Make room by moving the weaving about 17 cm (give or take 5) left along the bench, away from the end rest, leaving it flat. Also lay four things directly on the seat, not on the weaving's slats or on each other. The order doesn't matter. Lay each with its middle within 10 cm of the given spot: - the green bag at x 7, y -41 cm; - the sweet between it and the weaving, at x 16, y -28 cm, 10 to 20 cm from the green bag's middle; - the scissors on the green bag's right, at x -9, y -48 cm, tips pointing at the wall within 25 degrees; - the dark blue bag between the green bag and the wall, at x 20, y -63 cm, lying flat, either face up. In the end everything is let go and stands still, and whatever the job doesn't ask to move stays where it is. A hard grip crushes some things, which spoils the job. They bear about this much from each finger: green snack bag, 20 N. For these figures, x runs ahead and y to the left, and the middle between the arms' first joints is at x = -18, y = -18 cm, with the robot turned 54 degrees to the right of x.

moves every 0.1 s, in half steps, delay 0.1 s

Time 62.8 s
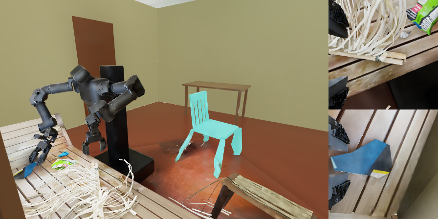C516 R255691530472572437404484523040e238576609 L385650501486597521584500554069e453546532

R522508454493498490500
R530512446494496487500
R527506454495496489500
R521506455494498492500e512526497
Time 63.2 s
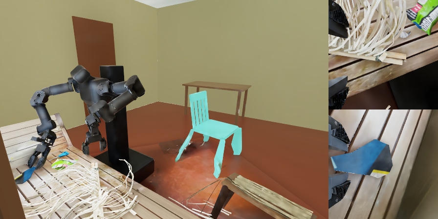C516 R260692520480571432402493521040e241580605 L385650501486597521584500554069e453546532

R528512447495496489500e517534494
R525510459496498491500
R515508471497500495500
R515516475
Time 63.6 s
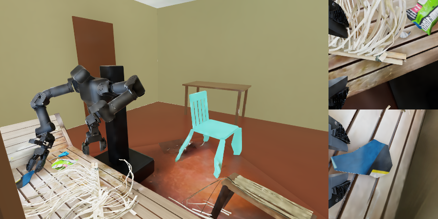C516 R265693511486570430402499519040e244584603 L385650501486597521584500554069e453546532

R518518473
R516518477
R508512489500500500514
R503506496500500500514
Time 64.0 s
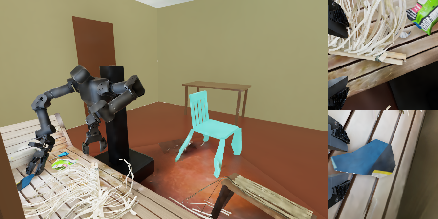C516 R268696506487569429402500519041e248587600 L385650501486597521584500554069e453546532

R498504501500500500511
R501502502500500500505
hold
hold
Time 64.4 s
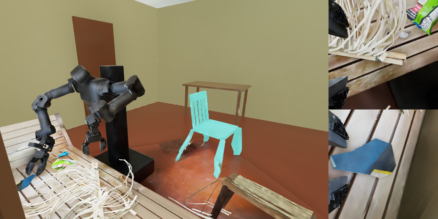C516 R268697505486569429402500519053e248587600 L385650501486597521584500554069e453546532

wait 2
R501476506
R502450513
R501434511e466462525
R505436511e466464527
R504462505
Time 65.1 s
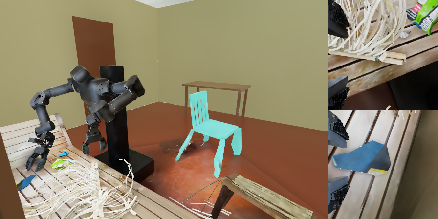C516 R268688508486569429402500519053e244582603 L385650501486597521584500554069e453546532

R505484497
hold
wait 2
R486462527
R475424550
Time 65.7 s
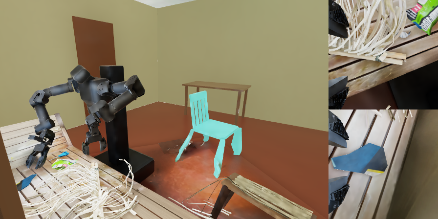C516 R269683509487569429402500519053e241579606 L385650501486597521584500554069e453546532

R468402558500500500507
R477404560500498500507
R476404560500498500509e461446594
R477406560500498500506e468452604
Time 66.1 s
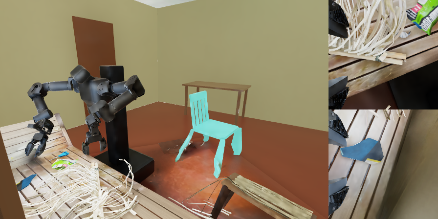C516 R262666521486570430402500519059e232566620 L385650501486597521584500554069e453546532

R476400556497500499506
R477398553
R476402556500498500506
R477404558500498500505
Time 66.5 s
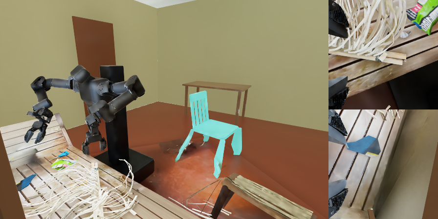C516 R256647533486570430402500519065e227557640 L385650501486597521584500554069e453546532

R486440531e506490573
R497478508e501506526
hold
hold
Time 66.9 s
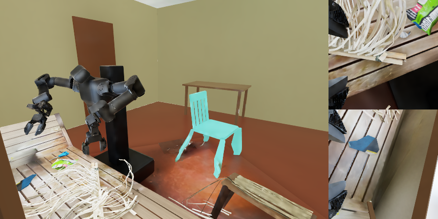C516 R254637539487570429402500519069e228554653 L385650501486597521584500554069e453546532

hold
hold
hold
hold
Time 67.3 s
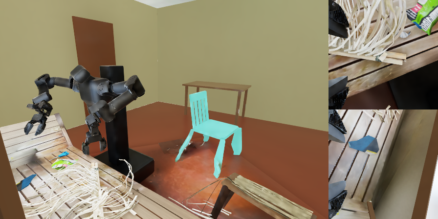C516 R254637539487570429402500519069e228554653 L385650501486597521584500554069e453546532

hold
hold
hold
hold
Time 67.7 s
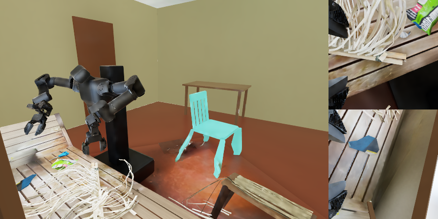C516 R254637539487570429402500519069e228554653 L385650501486597521584500554069e453546532

hold
hold
hold
hold
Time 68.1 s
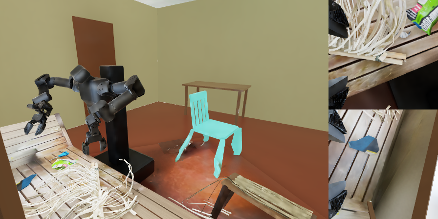C516 R254637539487570429402500519069e228554653 L385650501486597521584500554069e453546532

done
